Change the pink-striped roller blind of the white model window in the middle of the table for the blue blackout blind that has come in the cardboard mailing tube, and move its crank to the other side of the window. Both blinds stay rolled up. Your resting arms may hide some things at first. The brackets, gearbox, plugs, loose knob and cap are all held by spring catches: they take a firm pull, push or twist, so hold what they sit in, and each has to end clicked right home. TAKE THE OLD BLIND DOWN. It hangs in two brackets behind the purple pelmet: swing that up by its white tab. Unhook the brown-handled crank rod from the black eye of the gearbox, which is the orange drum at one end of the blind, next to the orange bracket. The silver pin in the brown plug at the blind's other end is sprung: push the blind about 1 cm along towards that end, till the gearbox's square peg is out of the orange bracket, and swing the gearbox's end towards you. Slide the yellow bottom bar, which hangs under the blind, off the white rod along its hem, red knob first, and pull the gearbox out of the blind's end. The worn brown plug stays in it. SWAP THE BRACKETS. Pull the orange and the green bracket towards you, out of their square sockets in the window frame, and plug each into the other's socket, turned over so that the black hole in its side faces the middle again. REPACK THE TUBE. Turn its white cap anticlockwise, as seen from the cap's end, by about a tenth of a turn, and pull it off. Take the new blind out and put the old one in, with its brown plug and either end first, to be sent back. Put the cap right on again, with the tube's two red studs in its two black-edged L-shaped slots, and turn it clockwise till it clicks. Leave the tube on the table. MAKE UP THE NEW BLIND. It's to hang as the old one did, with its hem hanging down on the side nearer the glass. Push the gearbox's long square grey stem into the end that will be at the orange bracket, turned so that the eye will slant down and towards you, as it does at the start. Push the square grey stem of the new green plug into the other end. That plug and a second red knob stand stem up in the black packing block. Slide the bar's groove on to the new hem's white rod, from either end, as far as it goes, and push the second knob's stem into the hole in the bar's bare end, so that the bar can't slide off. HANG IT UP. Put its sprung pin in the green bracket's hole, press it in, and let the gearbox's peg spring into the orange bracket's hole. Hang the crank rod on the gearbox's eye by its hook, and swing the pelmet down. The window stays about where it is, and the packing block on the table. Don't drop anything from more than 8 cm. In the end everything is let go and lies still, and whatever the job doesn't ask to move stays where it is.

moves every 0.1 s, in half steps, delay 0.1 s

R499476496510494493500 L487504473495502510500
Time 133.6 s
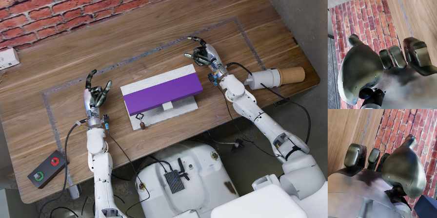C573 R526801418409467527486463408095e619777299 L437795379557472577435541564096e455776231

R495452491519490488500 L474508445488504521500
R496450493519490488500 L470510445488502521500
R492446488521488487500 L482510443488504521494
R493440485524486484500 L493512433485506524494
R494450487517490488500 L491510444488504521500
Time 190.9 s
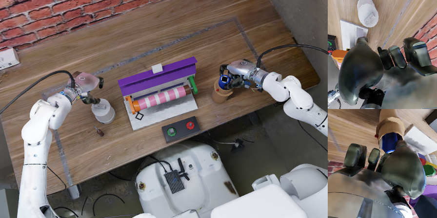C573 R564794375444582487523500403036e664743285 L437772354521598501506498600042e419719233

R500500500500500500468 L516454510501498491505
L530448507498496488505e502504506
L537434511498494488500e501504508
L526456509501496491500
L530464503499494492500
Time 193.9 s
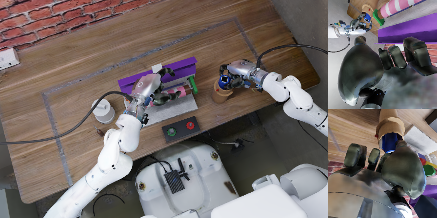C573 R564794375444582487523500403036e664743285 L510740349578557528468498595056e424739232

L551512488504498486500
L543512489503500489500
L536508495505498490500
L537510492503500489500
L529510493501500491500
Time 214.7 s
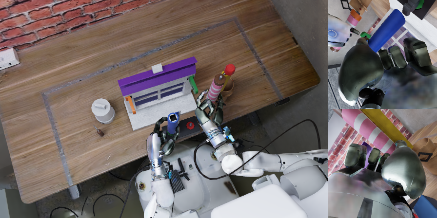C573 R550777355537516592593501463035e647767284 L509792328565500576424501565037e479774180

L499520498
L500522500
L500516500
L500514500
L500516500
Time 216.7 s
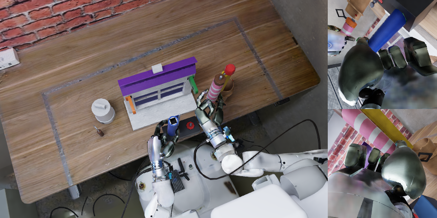C573 R550777355537516592593501463035e647767284 L509803328565497576424499565037e481777185

L502542493492500501490
L501546491492502502490
L501552491490502503490
L503556491490500503490
L501556491488500502490
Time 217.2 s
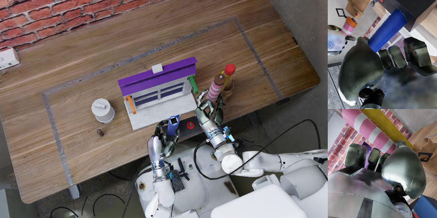C573 R550777355537516592593501463035e647767284 L509803328564495576423498564037e481778186

L501556491486500502490
L500500500500500500490
hold
L499506498
L499506498
L499506498498500501526
L499506498498500501526
L499506498498500501518
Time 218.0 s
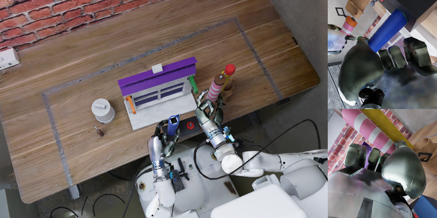C573 R550777355537516592593501463035e647767284 L509803328564494577423498564046e482778187

hold
hold
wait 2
L482502476
L463504455
L468506464
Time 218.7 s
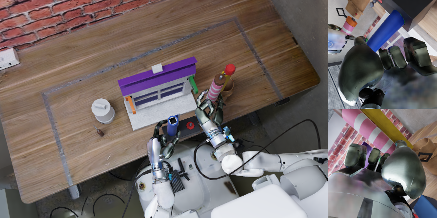C573 R550777355537516592593501463035e647767284 L507804325564495577423499564056e480777185

L466494467499506504500
L457480457501512508500
L462486466501508508500
L484458490500516513500
L501426508500526519500
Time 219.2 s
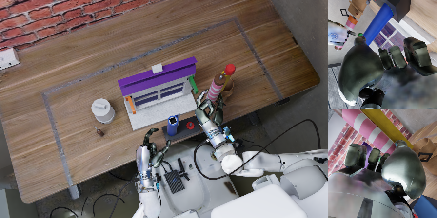C573 R550777355537516592593501463035e647767284 L499801317571500571429496571056e468768180

L509396520504528526500
L522394524504528526500
L536392526504530526500
L541392529503528528500
L544390532503528528500
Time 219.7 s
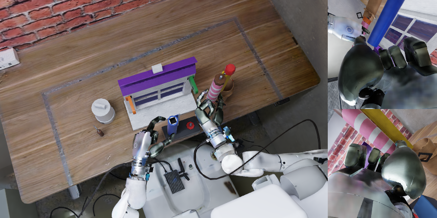C573 R550777355537516592593501463035e647767284 L504779322584515553450483585056e453760182

L550390530505528528500
L551394530505526530500
L554396531503524530500
L557400532502524533496
L558402532504524532500
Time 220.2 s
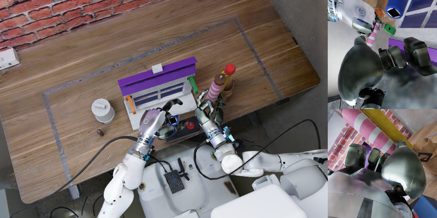C573 R550777355537516592593501463035e647767284 L517756330587538532476476594056e439754198

L560404531505522534500
L563408532503520535500
L565410534502518533500
L567414533500518534500
L568424535501518535500
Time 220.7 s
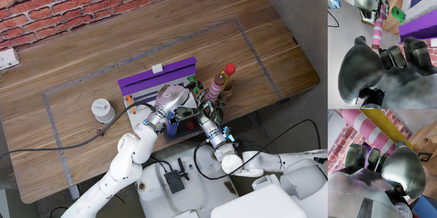C573 R550777355537516592593501463035e647767284 L531738338576563516499476597055e431750234

L567432538499516536500
L563448541495510537500
L561456541495508537500
L556474545493506538500
L550488551491502538500
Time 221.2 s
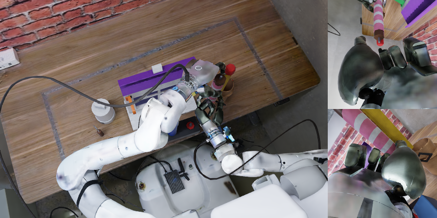C573 R550777355537516592593501463035e647767284 L545727348553584505515485598055e437727275

L539504550493498536500
L531512545495498531500
L522516537493496525500
L511508522496498514500
L508508518499498511500
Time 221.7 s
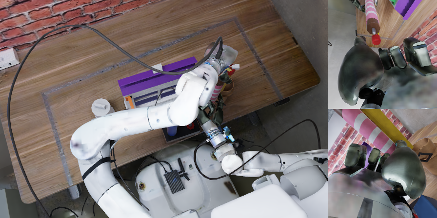C573 R550777355537516592593501463035e647767284 L554728359530595500516496599055e451705292

L506514519497496511500
L507514517497496511500
L505510515499496511500
L504508513499496509500
L504508511498498507500
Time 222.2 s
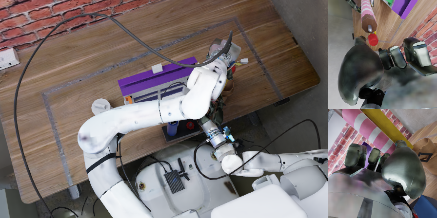C573 R550777355537516592593501463035e647767284 L555731362522597499513498599055e457700295

L504508513498498507500
L504508513499498509500e518470505
L504504507500498506500e511474503
L500498506
hold
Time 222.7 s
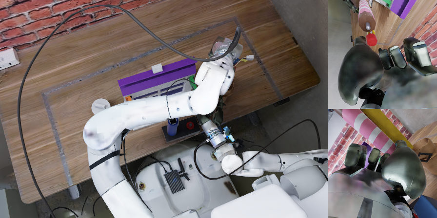C573 R550777355537516592593501463035e647767284 L555733365517598497511501599055e461696296

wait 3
L503512501502496499500
L503524501502492499500
L505532496499492503500
L505522494
L505514496
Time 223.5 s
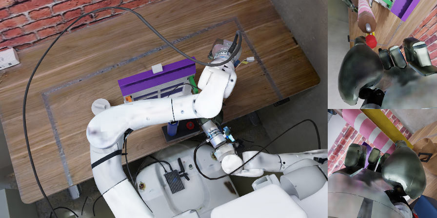C573 R550777355537516592593501463035e647767284 L556737365517599499506500600055e462696297

L502512499500496500500
L504516499500494500500
L503518497
L503518497500496500500
L504516499
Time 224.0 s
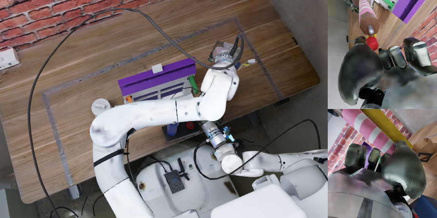C573 R550777355537516592593501463035e647767284 L556740365517599500502499600055e464697298

L505512496498498501460
L501506497500500500460
L499502498500500500471
L499502498500500500471
L498502501500500500471
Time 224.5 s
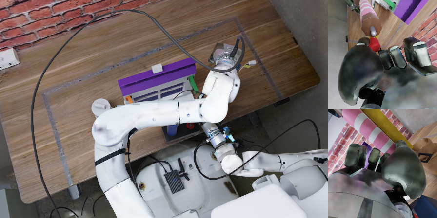C573 R550777355537516592593501463035e647767284 L557741365517599501501499600032e465697298

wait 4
L500462500
L500424500
L503392501
R501516497 L504374507
R500530494492500496490 L506360513509498495490
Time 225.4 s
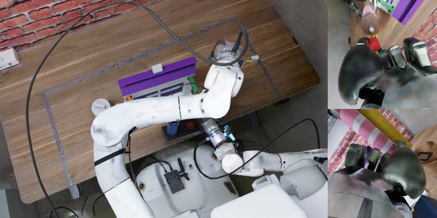C573 R550772356537513592592506462035e646767285 L556734363514599495501505600032e466690297

R499546490487498494490 L508344518513498494490e512410477
R498562486484496490490 L509330522517498493490e512402471
R494574481482496489490 L512352532523498493490
R497530490494498495490 L507398510511500496477
L505420494
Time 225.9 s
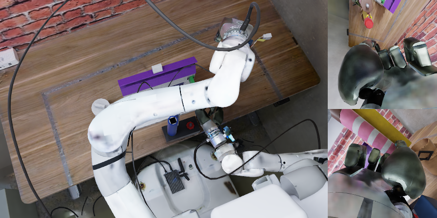C573 R550777355537517591593501462035e647767284 L556707365516599500500500600000e469674293

L504392499e519424467
L500500500500500500500
L500500500500500500500
L501508489492502501500
L504478499
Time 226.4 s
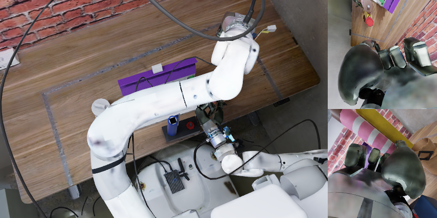C573 R550777355537517591593501462035e647767284 L556699365517599498501502600000e470667290

L505492496
L503496497
L503496497
L501526497501498497514
L497556497501496497513
L493556498499498498508
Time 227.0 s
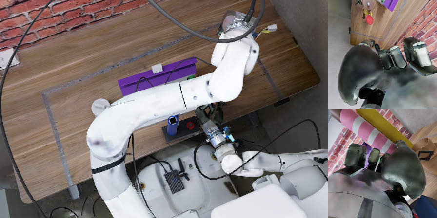C573 R550777355537517592593501463035e647767284 L557700365518598500500501600006e469668291

L491558499499498498515
L490566501501496496514e477532507
L491560499497498497507
L489556499499496498515
L490554501501496497514
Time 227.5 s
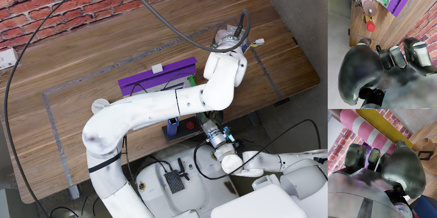C573 R550777355537517592593501463035e647767284 L555714365521598500497500600026e465675293

L492558496499498498507
L496534499
L496528499499498498514
L494526502499498498514
L493530498499498498507
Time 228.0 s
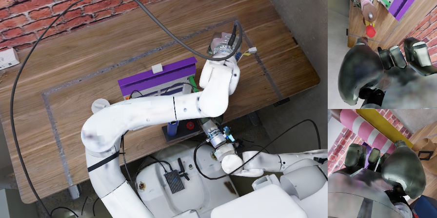C573 R550777355537517592593501463035e647767284 L554723364522597501496500600045e462681294

L496524499
L497522499
L496520501
L496518501499498498500
L496518501
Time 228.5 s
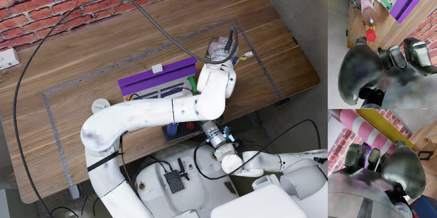C573 R550777355537517592593501463035e647767284 L553728364523597502495500600048e461685295

L496516499
L496508501
L498504501
hold
hold
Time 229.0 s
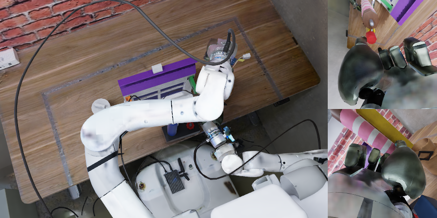C573 R550777355537517592593501463035e647767284 L553730364524597501494500600049e461687295

L501516502
L503528501500502500500
L503534497500504500500
L503522497
L502518499500502500500
L503516501500504500500
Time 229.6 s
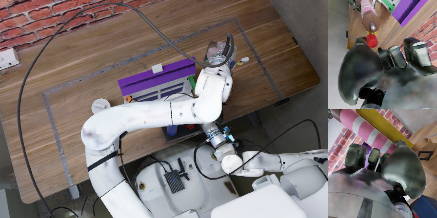C573 R550777355537517592593501463035e647767284 L553735364524597502496499600049e460690295

L502518499
L500516500
L502516499500502500500
L502518499
L499512498
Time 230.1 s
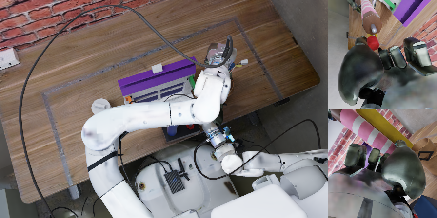C573 R550777355537517592593501463035e647767284 L554739364524597501499499600049e459693296

L497506499500502500460
L498502501500502500460
L498502501500500500470
L498500501500498500470
L498500501500500500470
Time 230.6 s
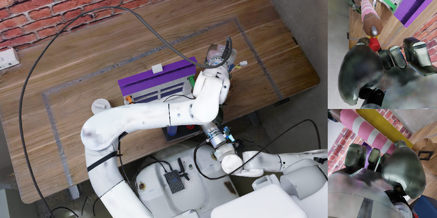C573 R550777355537517592593501463035e647767284 L554740364524597501499499600033e459694295

L501500502
hold
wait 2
L500494500
L500488500
L500484500
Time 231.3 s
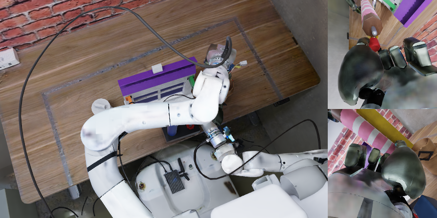C573 R550777355537517592593501463035e647767284 L554740364524597501499499600033e459694295

L500480500
L500478500
L500478500
L500480500
L500480500
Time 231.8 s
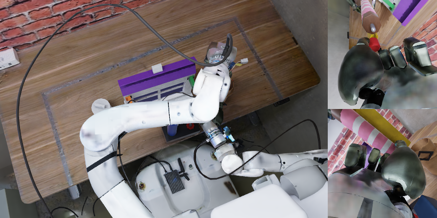C573 R550777355537516592593501463035e647767284 L554736364524597501499499600033e459691295

L498480501
L498480501
L500480500
L500480500
L500478500
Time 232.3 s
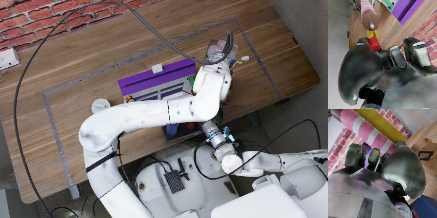C573 R550777355537516592593501463035e647767284 L553732364524597501499499600033e459689295

L500478500
L499478503504500501490
L499480503
L498480501
L497478503499500498490
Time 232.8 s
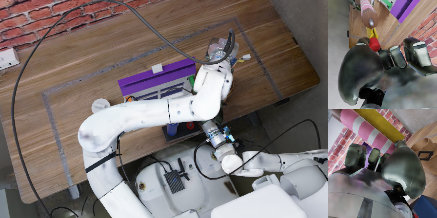C573 R550777355537516592593501463035e647767284 L553729364523597502500499600033e459687294

L497476503
L499476503
L499476503506500500490
L499474503513500500490
L499476503511500501490e495480491
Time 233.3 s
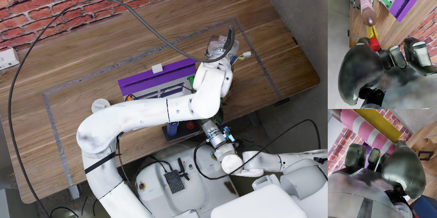C573 R550777355537516592593502463035e647767284 L553726364524597502500498600033e459685293

L497474505500500500490e499474492
L498470507495500497490
L498474507
L499476503
L501472502506500500490
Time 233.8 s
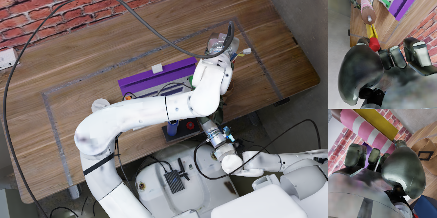C573 R550777355537516592593502462035e647767284 L552723364524597500500500600033e459682292

L501472502506500500490
L499476503
L497476505500500500490
L497476505
L499476503
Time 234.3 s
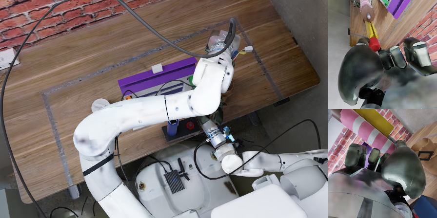C573 R550777355537516592593501463035e647767284 L552719364524597501500499600032e459680292

L501474502506500500490
L501472502508502499490
L501474504504502499490
L499474504
L499474504497500499490e504478492
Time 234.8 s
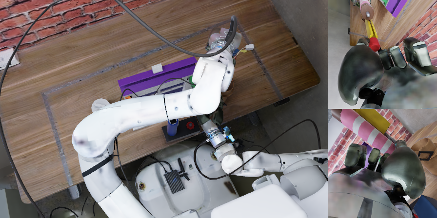C573 R550777355537517592593501463035e647767284 L552715364524597502501498600032e459678291

L499476503e504476492
L499478503505500503490
L499476503509500501490
L499478503
L497476505499500498490
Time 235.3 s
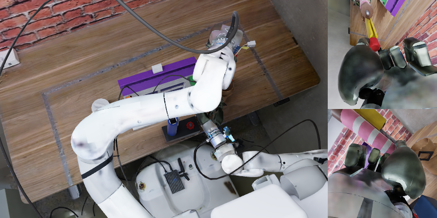C573 R550777355537517592593501463035e647767284 L552711364524597502501498600032e459675290

L497472505493500498490
L499474504
L501474502506500498490
L501470502515502500490
L499470504513502500490
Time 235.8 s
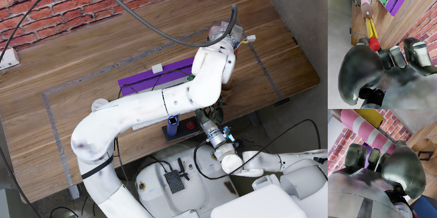C573 R550777355537516592593502463035e647767284 L551707364524597501502498600032e459673289

L497474505500500500490
L498472507496500499490
L501472504
L501472502504500499490
L501470502513502500490
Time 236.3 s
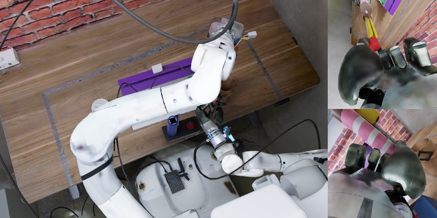C573 R550776355537516592593502462034e647767284 L551705364524597499502501600032e460671288

R499504498 L500500500500500500490
L500500500500500500490
hold
R501496502
hold
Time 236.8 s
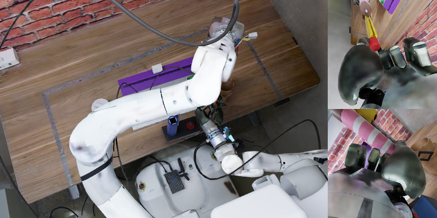C573 R550777355537517592593501463034e647767284 L551704364524597500502499600032e459671288

hold
L502496499500508500490
L504494501501516502490
L503496503501516502490
L501496504498516501490
L499490503498510501490
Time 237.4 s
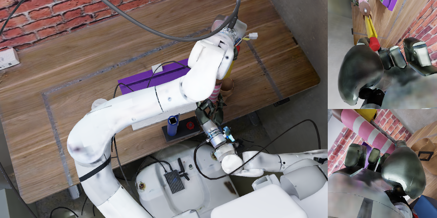C573 R550777355537517591593501463034e647767284 L552703364522598499513498599031e458672288

L497486503
L500486500
L502484499
L502484499
L502484499
